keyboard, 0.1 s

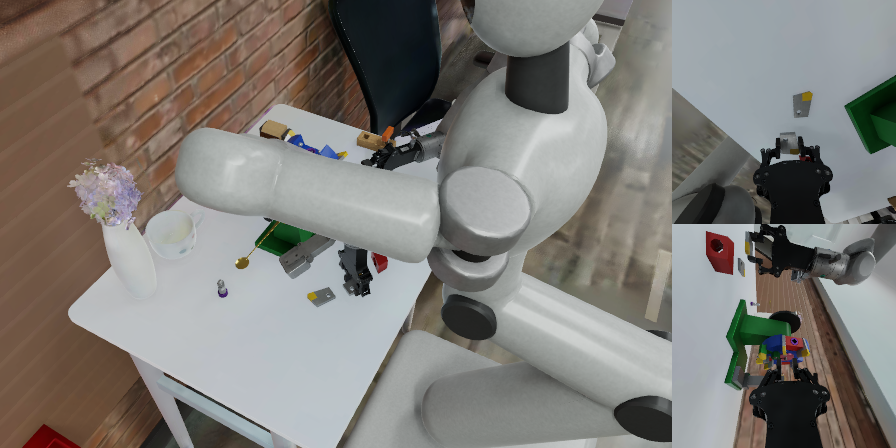R 65 855 957, -84 -11 -53, 19 -98 -11, 20. L 32 936 707, -1 100 1, -49 -1 87, 32. Camera 983, 0 73 68, 100 0 0

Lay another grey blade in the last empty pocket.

L> x32
